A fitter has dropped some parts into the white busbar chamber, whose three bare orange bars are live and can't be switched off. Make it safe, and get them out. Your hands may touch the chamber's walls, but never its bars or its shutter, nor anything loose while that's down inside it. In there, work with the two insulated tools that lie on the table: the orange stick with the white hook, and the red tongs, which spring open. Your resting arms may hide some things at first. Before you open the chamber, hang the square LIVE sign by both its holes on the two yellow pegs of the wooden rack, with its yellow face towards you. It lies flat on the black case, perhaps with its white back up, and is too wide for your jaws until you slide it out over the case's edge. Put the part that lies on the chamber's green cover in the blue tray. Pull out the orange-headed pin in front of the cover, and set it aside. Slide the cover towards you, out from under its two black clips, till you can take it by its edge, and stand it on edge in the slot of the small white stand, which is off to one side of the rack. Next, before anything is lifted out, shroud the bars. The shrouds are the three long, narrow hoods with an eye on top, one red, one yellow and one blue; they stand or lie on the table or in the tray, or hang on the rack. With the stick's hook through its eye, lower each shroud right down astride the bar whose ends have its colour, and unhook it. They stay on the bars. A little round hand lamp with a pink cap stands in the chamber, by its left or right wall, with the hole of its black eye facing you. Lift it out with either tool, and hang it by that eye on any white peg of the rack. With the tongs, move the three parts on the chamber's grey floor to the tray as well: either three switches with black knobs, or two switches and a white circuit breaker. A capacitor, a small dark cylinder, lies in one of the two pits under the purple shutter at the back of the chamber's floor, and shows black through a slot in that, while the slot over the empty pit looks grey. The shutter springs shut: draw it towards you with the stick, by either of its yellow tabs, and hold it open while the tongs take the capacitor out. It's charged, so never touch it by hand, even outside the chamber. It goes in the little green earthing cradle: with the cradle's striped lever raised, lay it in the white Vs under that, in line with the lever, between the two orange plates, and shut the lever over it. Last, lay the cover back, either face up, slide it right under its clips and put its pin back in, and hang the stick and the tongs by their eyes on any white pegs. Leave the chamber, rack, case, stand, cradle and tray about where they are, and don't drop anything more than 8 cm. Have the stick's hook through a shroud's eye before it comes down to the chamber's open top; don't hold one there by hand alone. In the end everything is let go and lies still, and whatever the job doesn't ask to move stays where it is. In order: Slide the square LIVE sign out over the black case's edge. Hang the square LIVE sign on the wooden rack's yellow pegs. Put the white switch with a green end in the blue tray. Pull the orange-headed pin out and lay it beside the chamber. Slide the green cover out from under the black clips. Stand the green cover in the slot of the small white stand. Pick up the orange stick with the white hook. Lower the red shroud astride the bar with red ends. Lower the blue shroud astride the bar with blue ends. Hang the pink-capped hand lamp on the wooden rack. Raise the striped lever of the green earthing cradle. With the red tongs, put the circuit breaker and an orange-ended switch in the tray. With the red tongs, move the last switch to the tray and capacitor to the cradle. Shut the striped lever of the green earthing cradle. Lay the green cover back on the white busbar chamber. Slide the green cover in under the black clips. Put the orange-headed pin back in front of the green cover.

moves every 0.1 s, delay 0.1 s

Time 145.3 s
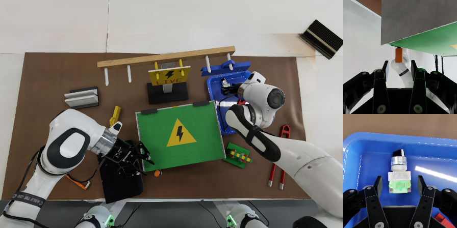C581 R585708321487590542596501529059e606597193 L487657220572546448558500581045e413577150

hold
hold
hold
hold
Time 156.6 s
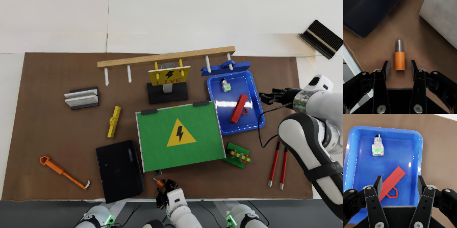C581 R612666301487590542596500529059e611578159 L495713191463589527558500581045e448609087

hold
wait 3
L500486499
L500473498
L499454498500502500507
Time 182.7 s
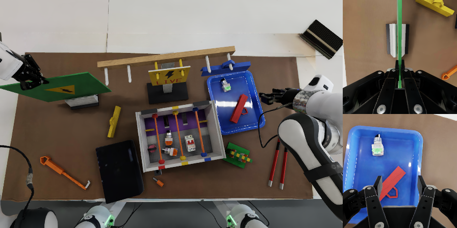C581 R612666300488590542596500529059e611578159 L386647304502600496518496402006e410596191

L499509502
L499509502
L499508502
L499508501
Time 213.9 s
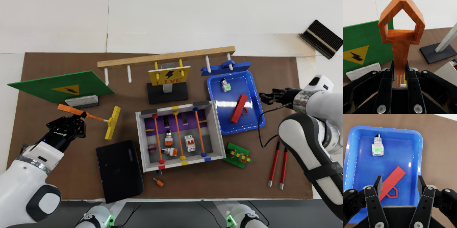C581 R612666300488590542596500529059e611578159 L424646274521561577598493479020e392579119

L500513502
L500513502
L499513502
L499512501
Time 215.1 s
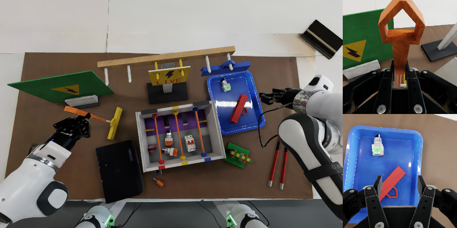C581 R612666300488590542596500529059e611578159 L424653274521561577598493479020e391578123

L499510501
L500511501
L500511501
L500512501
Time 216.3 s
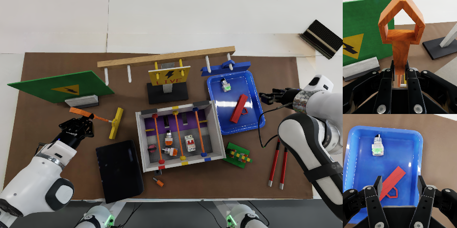C581 R612666300488590542596500529059e611578159 L424660274521561577598493479020e390578129

L500511500
L500513499
L500515499
L500515498
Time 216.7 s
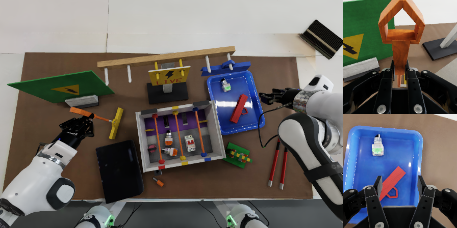C581 R612666300488590542596500529059e611578159 L423661274521560577598492479020e390578130

L500500500500500500490
hold
hold
hold
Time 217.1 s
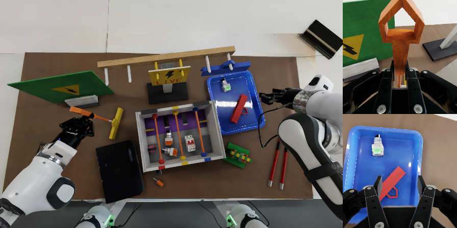C581 R612666300488590542596500529059e611578159 L423661275521559578598492479020e389578131

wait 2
L500498499
L501497499
L502497499
L503497498
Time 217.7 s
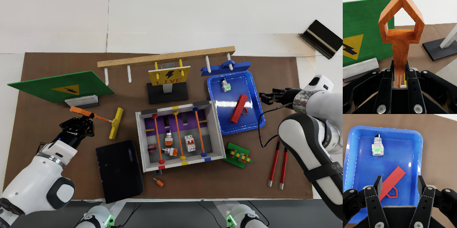C581 R612666300488590542596500529059e611578159 L424661275521560577597493479020e390578130

L504497498
L505497498
L505498498
L505499497
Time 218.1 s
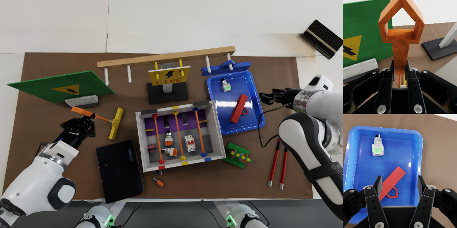C581 R612666300488590542596500529059e611578159 L425660274521560577597494478020e391578130

L505499497
L505500497500498498490
L503501497500498498490
L501502498500497497490
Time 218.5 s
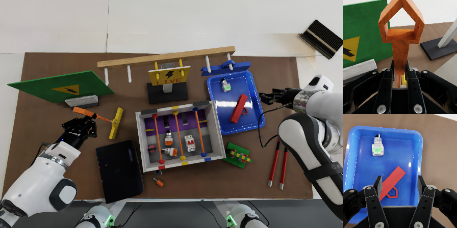C581 R612666300488590542596500529059e611578159 L427659274522560577597495477020e391577130

L500502498500497497490
L500502498500497497490
L500502498500498498490
L500502498
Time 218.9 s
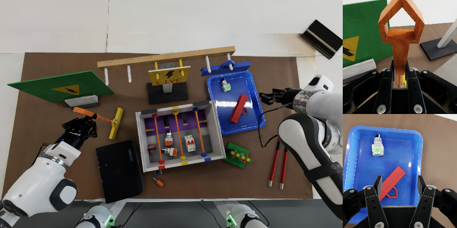C581 R612666300488590542596500529059e611578159 L427660274522560577597493478020e392577129

hold
hold
hold
hold
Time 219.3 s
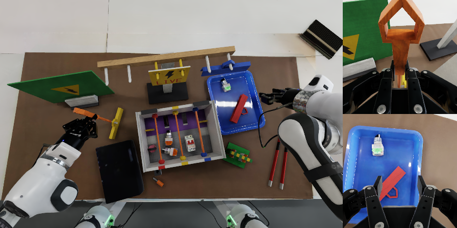C581 R612666300488590542596500529059e611578159 L427660273521559578597492479020e392577129

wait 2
L500496501
L500492501
L500489501
L500486500
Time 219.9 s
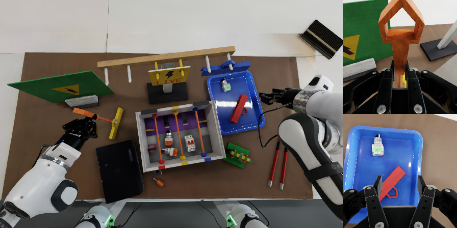C581 R612666300488590542596500529059e611578159 L427660273521559578598493479020e392577129

L500481500
L500476500
L501470499
L501465498
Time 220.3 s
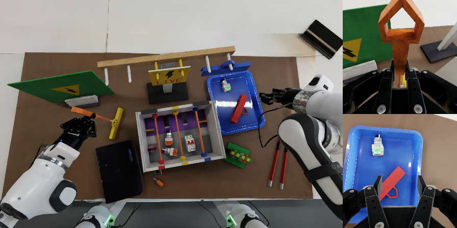C581 R612666300488590542596500529059e611578159 L427656274520559578598494480020e394577127

L500465497
L500467496
L500477496
L500485496
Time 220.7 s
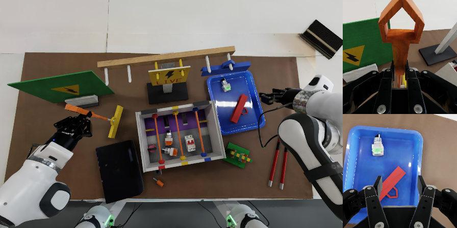C581 R612666300488590542596500529059e611578159 L427647274520558579598493480020e394578122

L500492497
L500494498
L500495498
L500495498
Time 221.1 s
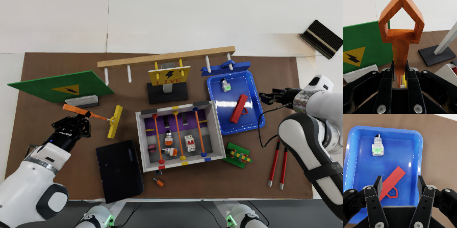C581 R612666300488590542596500529059e611578159 L427646274521559578598493480020e394579120

L500494498
L500495498
L499497498
hold
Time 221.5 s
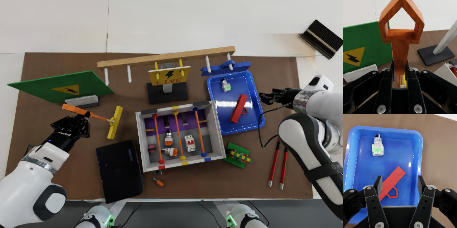C581 R612666300488590542596500529059e611578159 L427645274521559578598493479020e394579119

hold
L499502500
L500502500
L500502500
L500502500
L500502500
L500502500
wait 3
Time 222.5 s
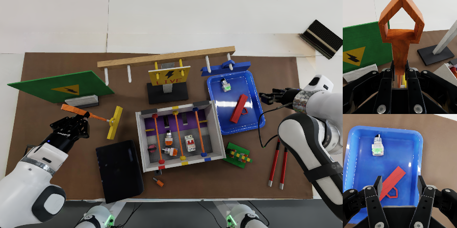C581 R612666300488590542596500529059e611578159 L427645273521559578598492479020e394579119

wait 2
R499503498500495498500 L505486500500499500490
R498506497500490495500 L510473499500497500490
R496511494500482492500 L516454497500495500490
R495515491499477489500 L519439495500494500490
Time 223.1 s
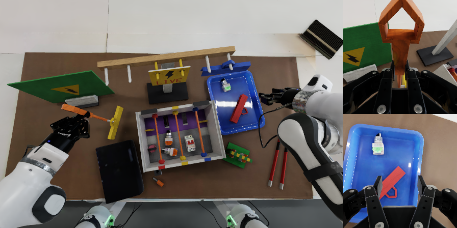C581 R611666300487590542594497534059e611578159 L429642273521559578598492480020e396579117

R494518489499473487500 L521431493500493501490
R494519487499471485500 L520429493500493501490
R494519485499470484500 L524432492500492502490
R494519484499470484500 L527436492500492502490
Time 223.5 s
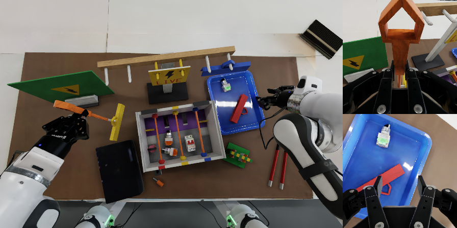C581 R609671299488592538578485561059e610578160 L437620271516559579599491487020e405581108

R493519484499470484500 L536444491500491502490
R493519485499470484500 L542450491500491501490
R493519485499470484500 L550461490500491501490
R493519486500470484500 L554469489500490502490
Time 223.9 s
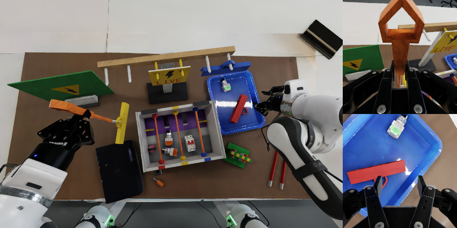C581 R608676296490593535557476579059e610579161 L448606268511559580599491493020e412583104

R493518486500470484500 L558480488500490502490
R493518487500470484500 L560487488500490502490
R492518487500470484500 L560492488500491502490
R492519487500470484500 L560494488500491501490
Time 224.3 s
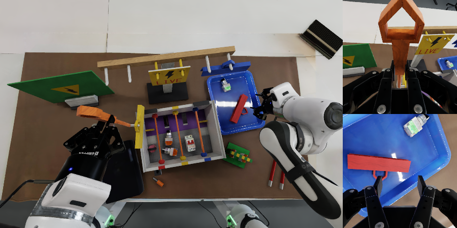C581 R605681293495595532522470593059e610579161 L470601262504560580600492502020e422585104

R493519487500469484500 L560495489501491501490
R493519486500469484500 L561495490501491501490
R493519486500469485500 L562495491501491501490
R493518486500470485500 L563494492500491501490
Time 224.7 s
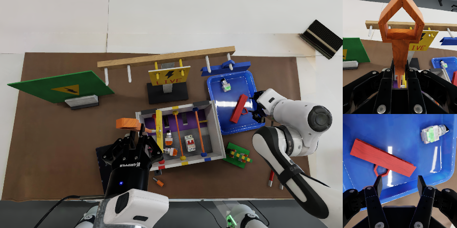C581 R603686291499595531493469595059e609579162 L487601257498559580599492508020e429586105

R493518486501470484500 L557499494500492500490
R493518486501470484500 L552504497500493500490
R492518486500469484500 L534518502500496499490
R492518486500469485500 L518529506
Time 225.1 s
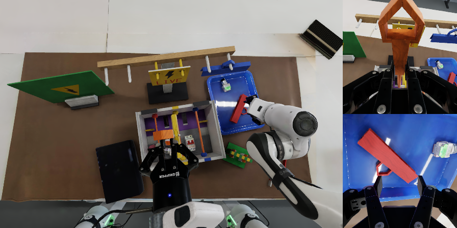C581 R602691289504595532460472587059e609579162 L504603253491558581598493516020e438589107

R492518486500469485500 L506534508
R492518486500469485500 L502536508
R493518487500471486500 L502532507
R493516487500473487500 L502527506
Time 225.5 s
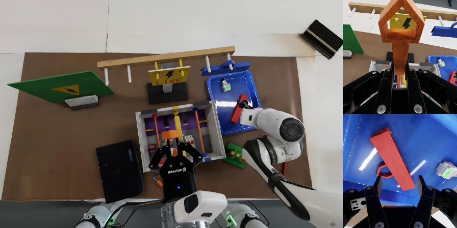C581 R600696286508594534432480571059e608579163 L506613253490560580598493518020e441590107

R494513489500478489500 L503519505
R495511490500482490500 L503513504
R495508491500486492500 L503507504
R496506492500488494500 L503503504
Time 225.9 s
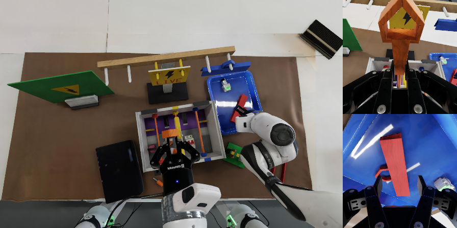C581 R598700284511593536417489554059e608579164 L506620253490560579598493518020e441590107

R497505493500491496500 L502500504
R498504493500492496500 L502499504
R498504494500494497500 L502499504
R499503494500496498500 L502499503
